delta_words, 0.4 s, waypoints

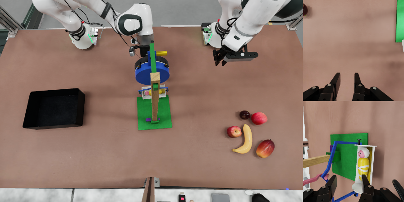R -26 752 429, 7 79 -61, -7 61 79, 50. L 338 623 423, 0 100 1, -100 0 -1, 29. Camera 939, -1 94 33, 100 2 0

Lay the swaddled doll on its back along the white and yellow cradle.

R right 2 up 7 tipaway 0 open 1 L right 0 tipaway 0 close 1
